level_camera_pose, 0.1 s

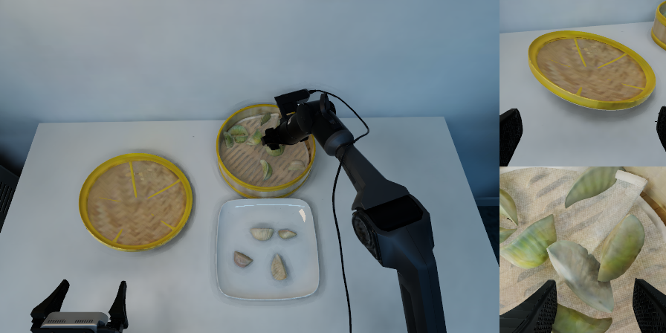R 76 725 461, -25 92 31, 92 12 38, 56. L -292 625 75, -1 36 93, 100 6 -1, 99. Camera 773, 0 89 46, 100 0 0
R519681365475592531592512538056 L427656269499536593600506499099

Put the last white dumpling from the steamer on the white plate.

R519682366475591532592512538056
